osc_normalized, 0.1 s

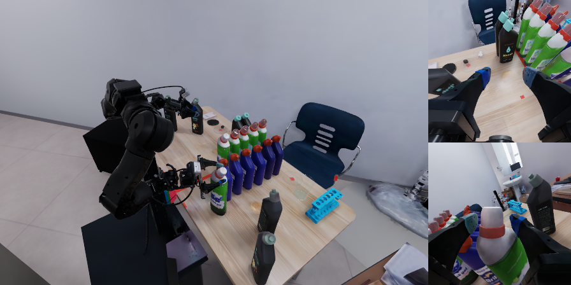R 208 -205 233, 87 -48 12, -40 -82 -40, 51. L 327 193 263, 84 -33 -42, -36 -93 1, 51. Camera -120 -639 784, 44 66 -60, 83 -55 0

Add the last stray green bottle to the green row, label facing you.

[-0.055, 0.026, -0.003, -0.007, -0.008, -0.006, -0.10, -0.014, -0.056, 0.006, 0.005, 0.025, -0.037, -0.10]
